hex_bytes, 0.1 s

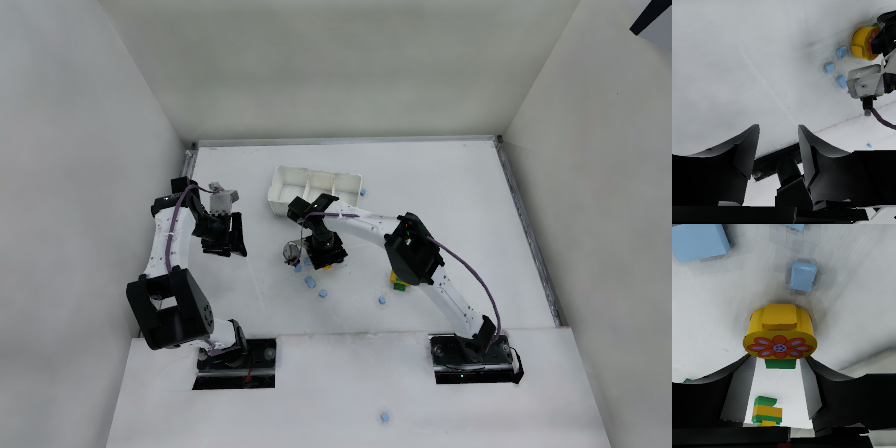R -17 939 457, -3 100 -6, -46 4 89, 53. L -280 826 411, 34 91 24, 94 -32 -13, 49. Camera 961, -1 86 51, 100 1 0

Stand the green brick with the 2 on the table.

8008008008008008007D68008008008008008007CE
